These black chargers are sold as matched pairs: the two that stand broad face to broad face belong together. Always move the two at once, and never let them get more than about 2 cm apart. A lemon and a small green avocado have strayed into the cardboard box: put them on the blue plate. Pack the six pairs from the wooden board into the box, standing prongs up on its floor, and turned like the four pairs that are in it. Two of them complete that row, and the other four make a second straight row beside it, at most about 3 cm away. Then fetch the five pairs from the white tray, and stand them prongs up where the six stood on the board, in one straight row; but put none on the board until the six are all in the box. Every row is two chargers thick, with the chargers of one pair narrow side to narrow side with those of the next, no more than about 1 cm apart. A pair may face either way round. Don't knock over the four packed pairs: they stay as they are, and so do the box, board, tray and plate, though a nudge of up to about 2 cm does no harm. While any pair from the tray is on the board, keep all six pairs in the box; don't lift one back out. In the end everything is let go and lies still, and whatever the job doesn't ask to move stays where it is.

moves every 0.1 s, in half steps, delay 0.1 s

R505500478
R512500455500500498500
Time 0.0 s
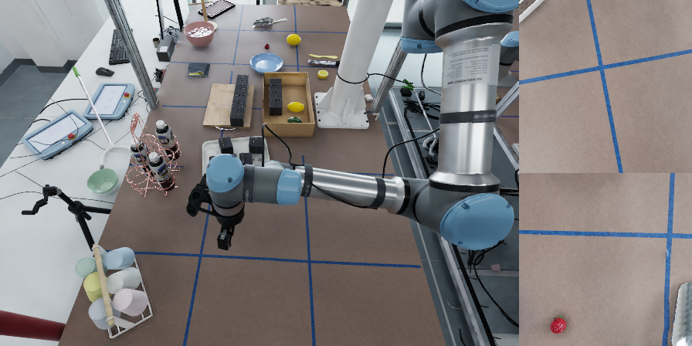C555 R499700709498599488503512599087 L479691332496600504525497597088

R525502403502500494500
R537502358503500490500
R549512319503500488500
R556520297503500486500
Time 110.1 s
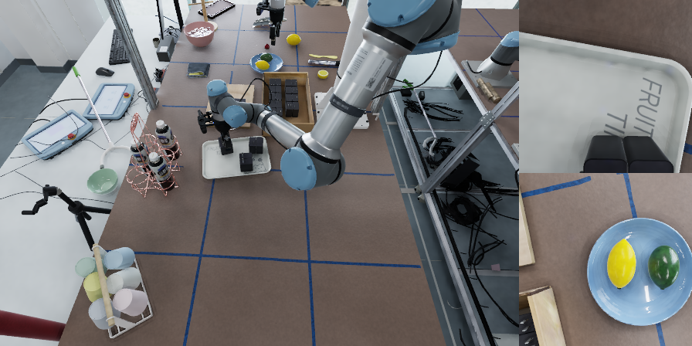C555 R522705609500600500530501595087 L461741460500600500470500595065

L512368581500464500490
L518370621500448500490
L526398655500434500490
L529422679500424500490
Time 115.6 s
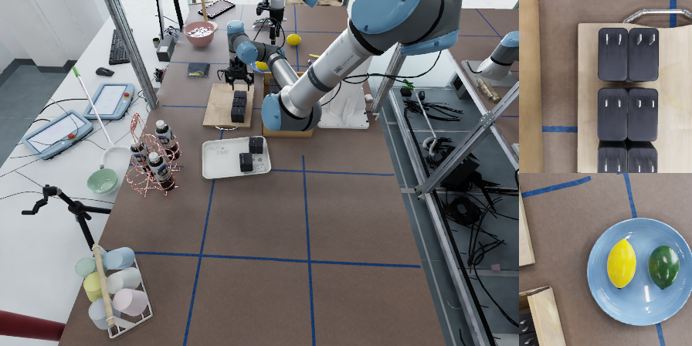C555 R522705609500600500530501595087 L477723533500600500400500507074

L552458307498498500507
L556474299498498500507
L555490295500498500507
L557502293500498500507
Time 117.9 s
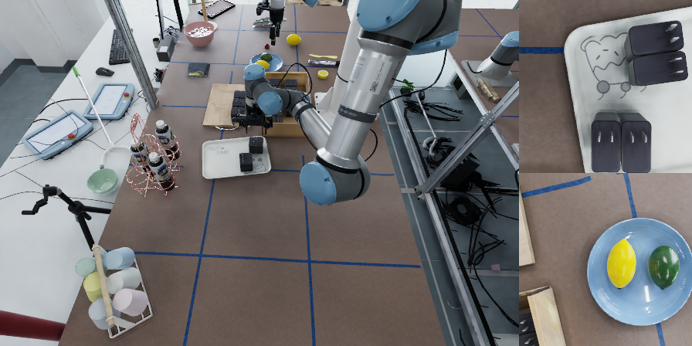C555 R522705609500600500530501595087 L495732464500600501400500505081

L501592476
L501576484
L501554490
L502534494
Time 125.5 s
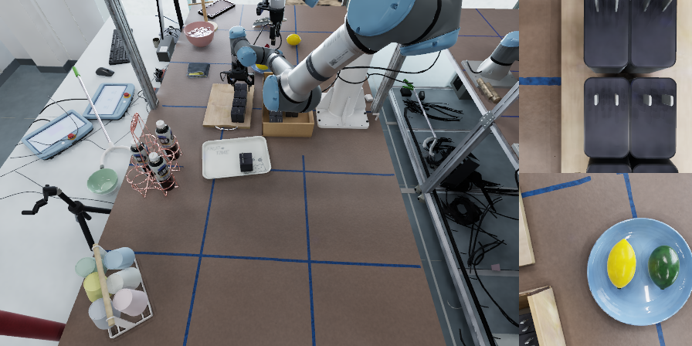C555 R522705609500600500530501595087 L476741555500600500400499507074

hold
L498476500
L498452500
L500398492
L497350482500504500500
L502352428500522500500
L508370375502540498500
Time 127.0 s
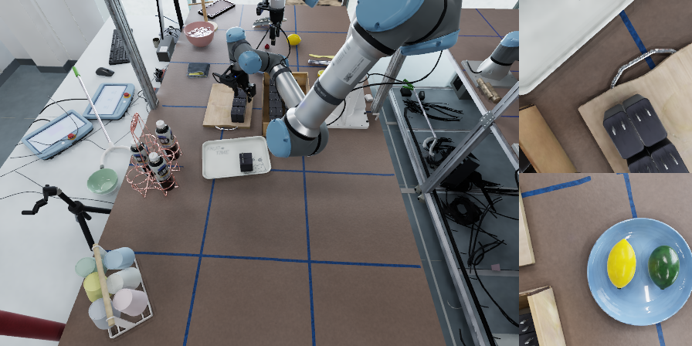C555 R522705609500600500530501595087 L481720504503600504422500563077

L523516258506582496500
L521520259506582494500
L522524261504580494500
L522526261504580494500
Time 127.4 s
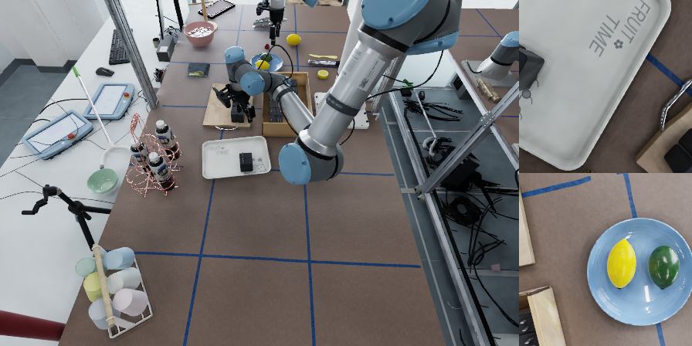C555 R522705609500600500530501595087 L483722475507600504448500585081

L522528271502578494500
L521530281502574494500
L517526321502560496500
L513520357502548496500
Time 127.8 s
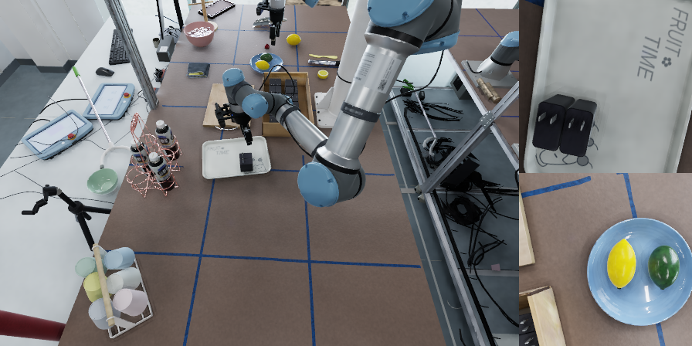C555 R522705609500600500530501595087 L486726448511599502478500598081

L509512407502532498500
L505506444502518498500
L500502470500510500500
L499500486
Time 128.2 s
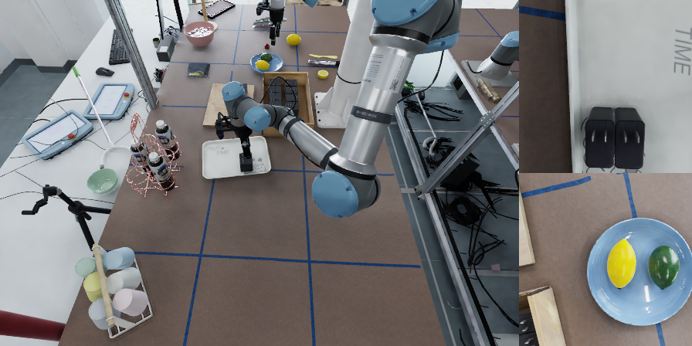C555 R522705609500600500530501595087 L487728437512599501491500600081

L498500494
L498498496
L496498498
hold
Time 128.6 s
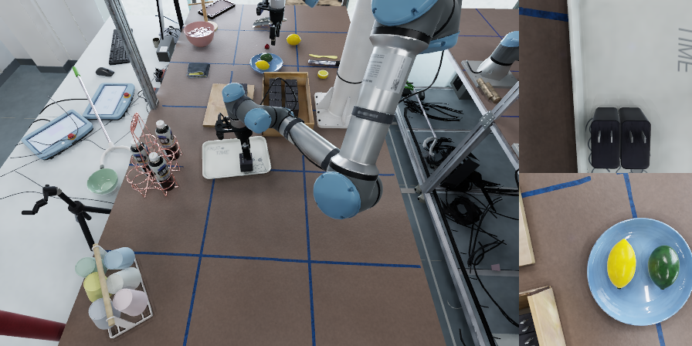C555 R522705609500600500530501595087 L487728436512599501492500600081

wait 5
L492532500
L484564497
L482588497
L484602499
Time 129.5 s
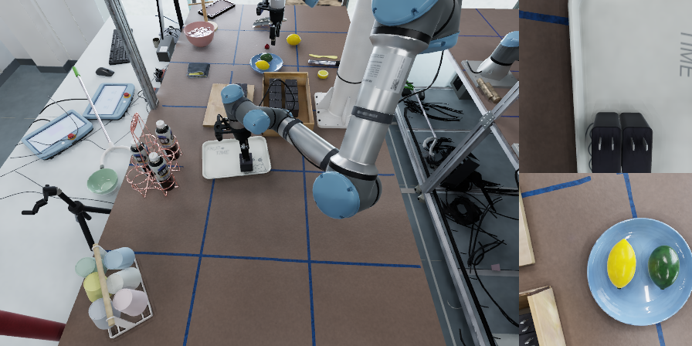C555 R522705609500600500530501595087 L485732436512599501491500600081

L492592498
L498576500
L502552500
L504532500
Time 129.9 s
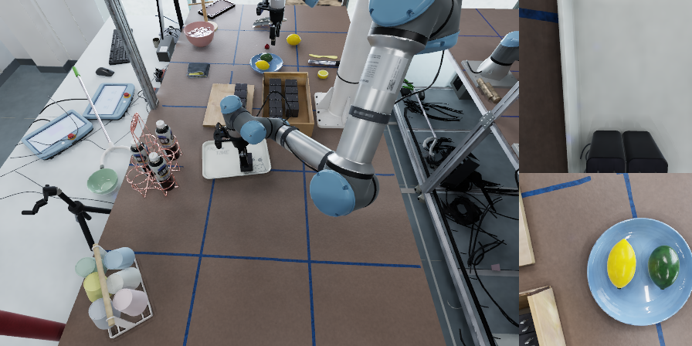C555 R522705609500600500530501595087 L484742436512599501491500600081

L504518500
L504510502
L502506502
hold
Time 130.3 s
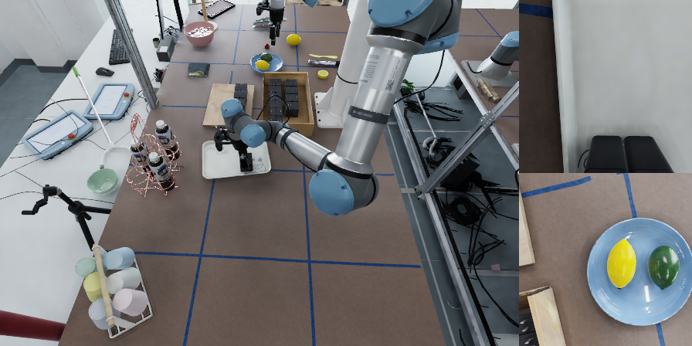C555 R522705609500600500530501595087 L484744436512599501491500600081

hold
hold
hold
hold
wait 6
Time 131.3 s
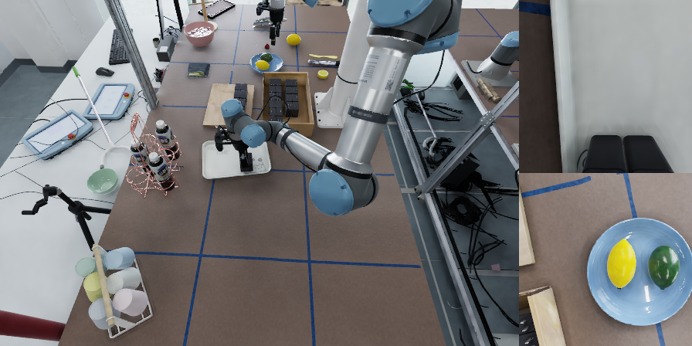C555 R522705609500600500530501595087 L484744436512599501491500600081

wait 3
L500498500500500500460
L500496500500500500460
L500494500500500500460
L502492498
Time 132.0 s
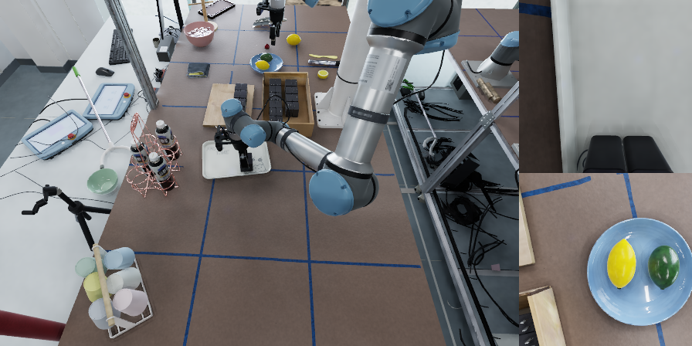C555 R522705609500600500530501595087 L484744436512599501491500600074

L500472500500498500460
L500450502500498500460
L500408530500490500460
L497372558500482500460
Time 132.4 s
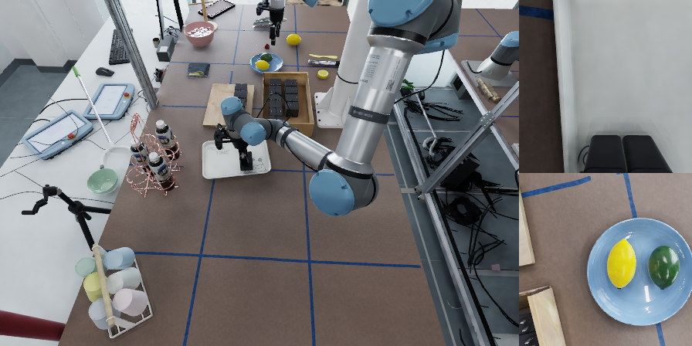C555 R522705609500600500530501595087 L484740436512599501491500600065

L496368608500468500490
L492374651500456500490
L492404685500444500490
L491432707500438500490
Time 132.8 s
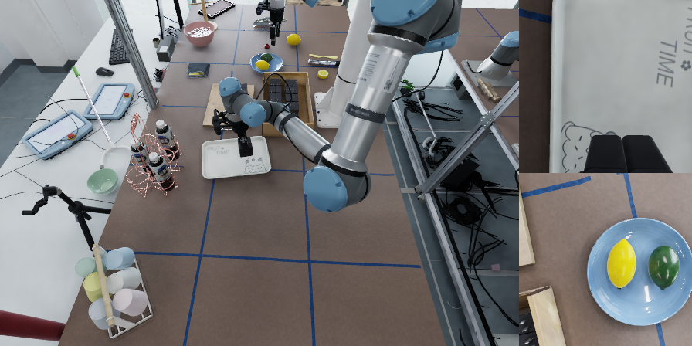C555 R522705609500600500530501595087 L483725450511599503477500597065

L492460723500434498490
L490478729500432498490
L490490733500430498490
L490496735500430500490
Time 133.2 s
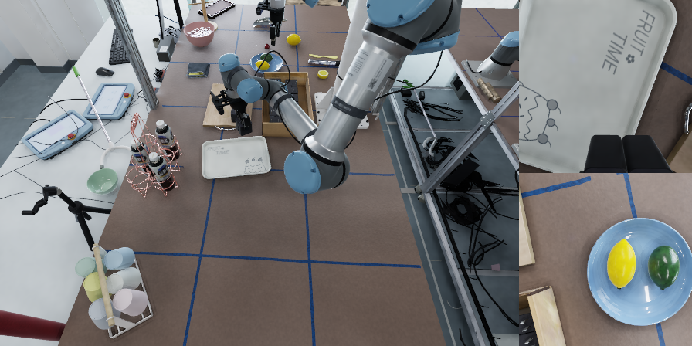C555 R522705609500600500530501595087 L481719477510599506451500587065

L490500737500430500490
L490502737500430500490
L490502737500430500490
L490502737500430500490
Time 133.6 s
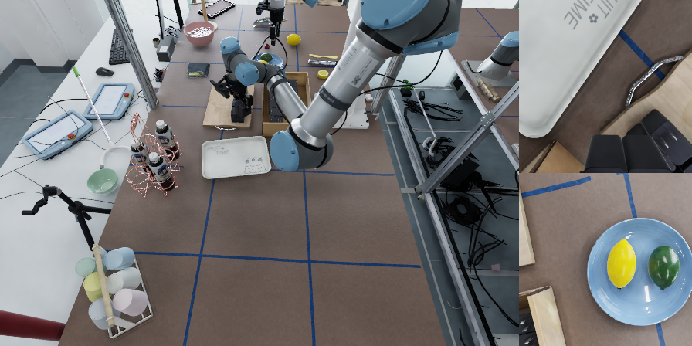C555 R522705609500600500530501595087 L480719505508599509427500569065

L490502737500430500490
L490502739500430500490
L492500739500430500490
L492500739500430500490
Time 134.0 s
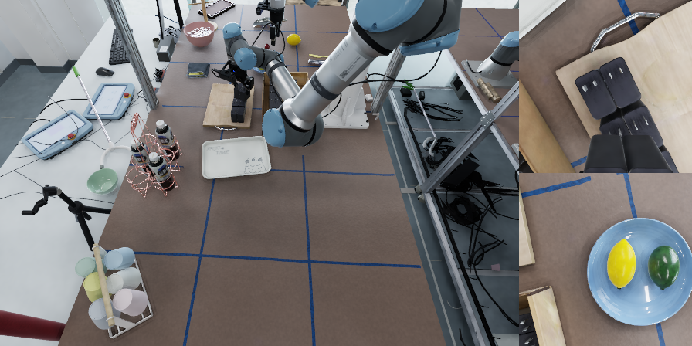C555 R522705609500600500530501595087 L478720533505599510410500545065

L492500729502434500490
L493500719502436500490
L495500678502448500490
L497500642500458498490
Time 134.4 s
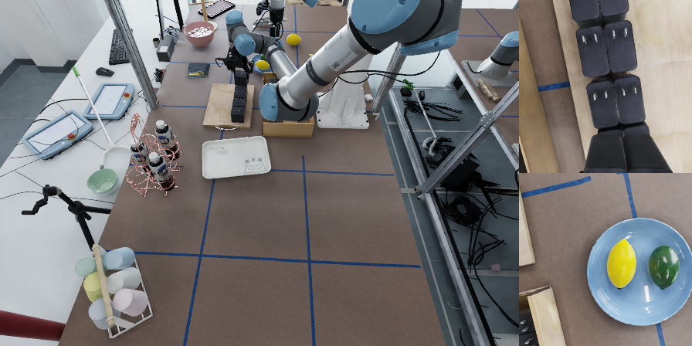C555 R522705609500600500530501595087 L476719560502599512402499518065

L501500594500472498490
L503502556500484498490
L504502530500492500490
L505502516
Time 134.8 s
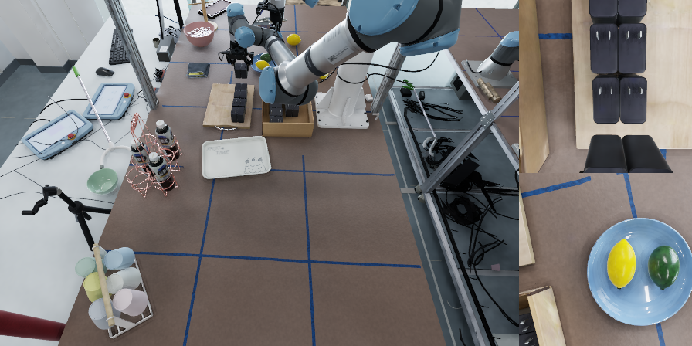C555 R522705609500600500530501595087 L476719571501599512400500507065

L505502510
L504502506
L504502504
L502502502
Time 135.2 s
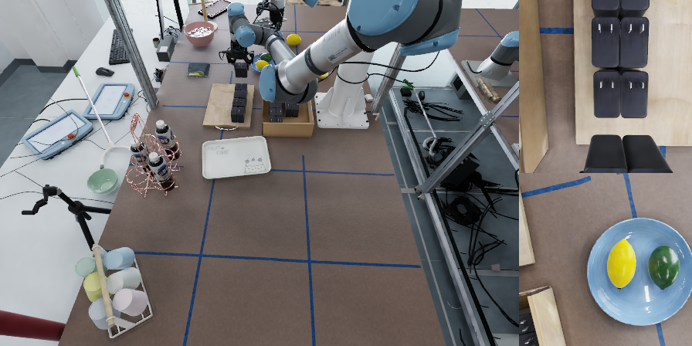C555 R522705609500600500530501595087 L476719572501599512400500506065

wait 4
L500532500
L500564502
L500596502
L500618500
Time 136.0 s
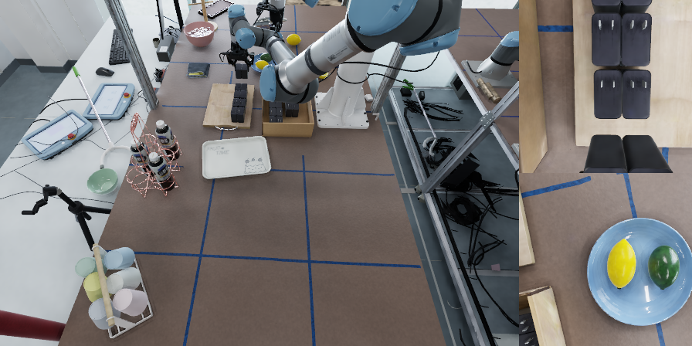C555 R522705609500600500530501595087 L476726572501599512400500507065

L500610496
L500596492
L500570492
L500550494
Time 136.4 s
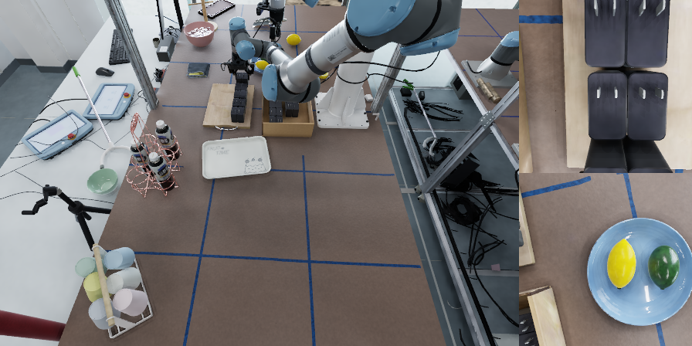C555 R522705609500600500530501595087 L476738571501599512400500507065

L500530496
L500518498
L500510498500500500514
L500504500500500500510
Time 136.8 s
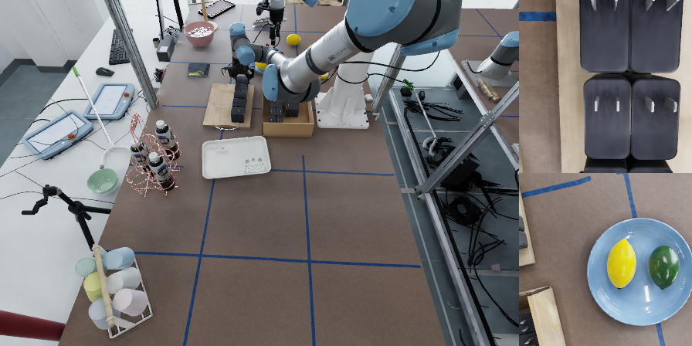C555 R522705609500600500530501595087 L476740571501599512400500507065

L500504498500500500510
L500504498500500500510
L500504498500500500510
hold
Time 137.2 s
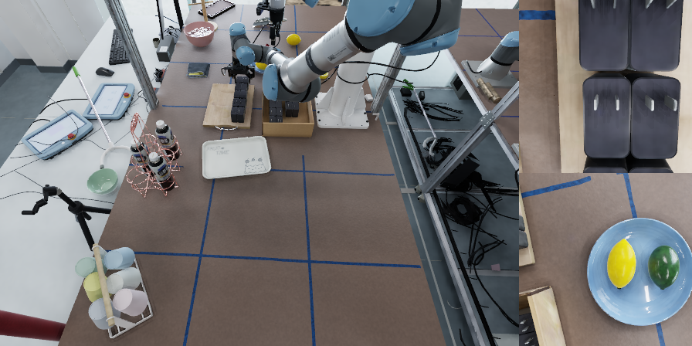C555 R522705609500600500530501595087 L476740571501599512400500507074

L500504498
hold
hold
hold
hold
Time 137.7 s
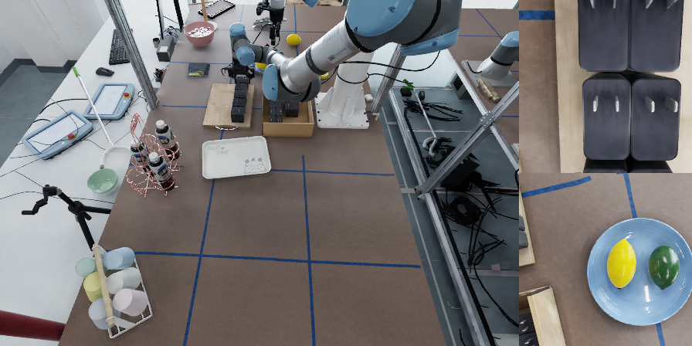C555 R522705609500600500530501595087 L476741571501599512400500507074

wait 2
L500480498
L500460498
L499412488498504500500
L499372480498506500500
L496342454496516500500
L497328434494524500500
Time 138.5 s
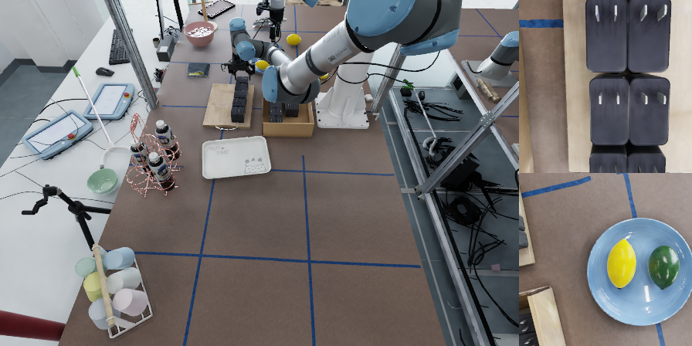C555 R522705609500600500530501595087 L477730570501599512400500509074

L499338398490540503513
L499354370486552503513
L500386350484560505513
L499416336484564505513
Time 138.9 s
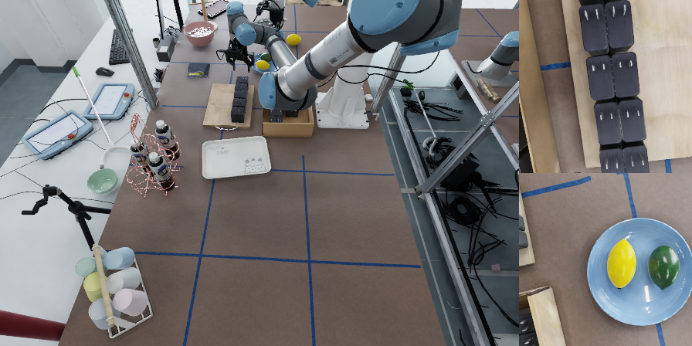C555 R522705609500600500530501595087 L477712558502600507403500526079

L499444358486556505508
L498466382488546505500
L498480420492530504500
L497488450496518502500
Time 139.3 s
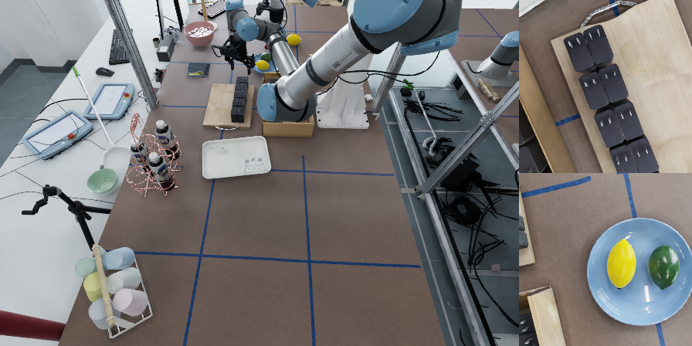C555 R522705609500600500530501595087 L477706542501600501412500547087

L497492472498510502500
L497494486
L496496492
L496496494
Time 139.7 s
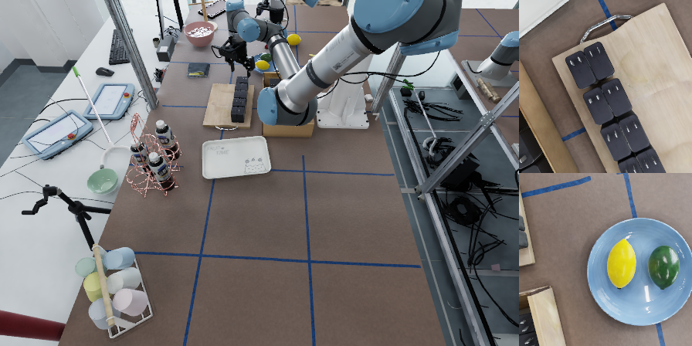C555 R522705609500600500530501595087 L477705539500600500414500551087

L496496496
L498496498
hold
hold
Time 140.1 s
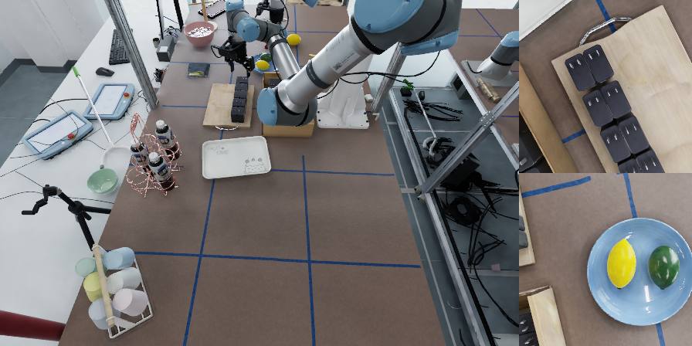C555 R522705609500600500530501595087 L477705538500600500414500551087

hold
hold
hold
hold
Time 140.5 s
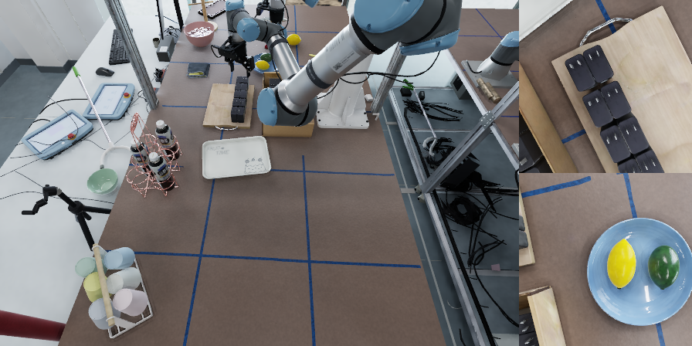C555 R522705609500600500530501595087 L477705538500600500414500551087

hold
hold
hold
hold
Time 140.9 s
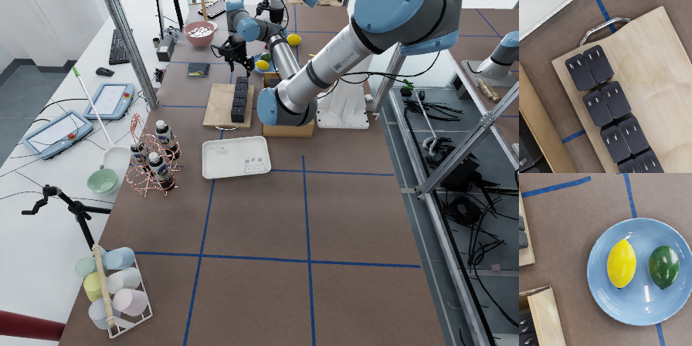C555 R522705609500600500530501595087 L477705538500600500414500551087

hold
hold
hold
hold
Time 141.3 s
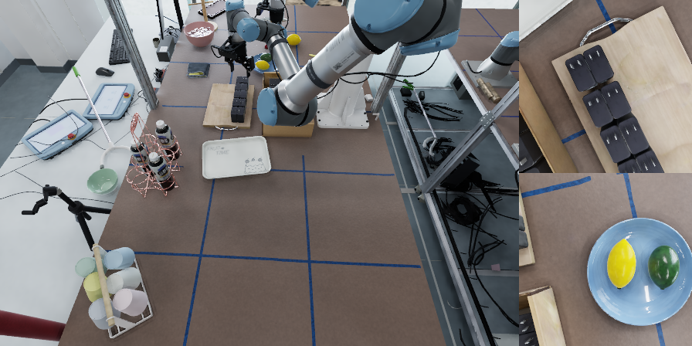C555 R522705609500600500530501595087 L476705538500600500414500551087

done
